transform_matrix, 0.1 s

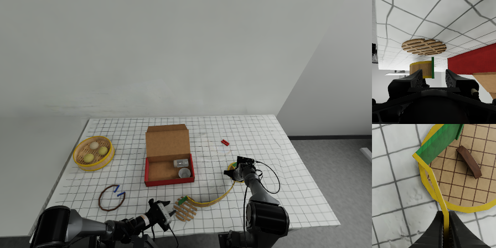R 296 -364 62, 32 -8 -94, -25 -97 0, 3. L 146 -14 81, 48 -72 -50, 83 55 1, 43. Camera -94 -61 910, 68 -4 -73, -4 -100 2
right matrix: 0.914 -0.252 0.316 0.296 -0.238 -0.968 -0.083 -0.364 0.327 0.001 -0.945 0.062; gripper: 0.003
left matrix: -0.273 0.833 0.482 0.146 0.421 0.554 -0.718 -0.014 -0.865 0.007 -0.502 0.081; gripper: 0.043

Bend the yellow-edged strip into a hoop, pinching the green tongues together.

right matrix: 0.910 -0.248 0.333 0.300 -0.233 -0.969 -0.085 -0.364 0.343 -0.001 -0.939 0.063; gripper: 0.000
left matrix: -0.273 0.833 0.481 0.145 0.422 0.554 -0.718 -0.014 -0.865 0.007 -0.503 0.080; gripper: 0.044
